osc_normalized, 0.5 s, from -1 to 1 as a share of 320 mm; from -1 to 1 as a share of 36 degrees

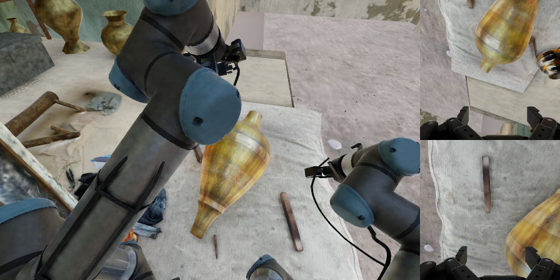R 370 -302 428, 46 0 -89, -3 100 -1, 87. L 488 64 740, 70 -24 -67, 4 95 -30, 88. Camera -42 60 981, 71 4 -71, 7 -100 1

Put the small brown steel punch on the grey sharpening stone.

[0.089, 0.225, -0.244, 0.141, 0.202, 0.062, -1.00, 0.000, 0.000, 0.001, 0.000, 0.000, 0.000, -1.00]
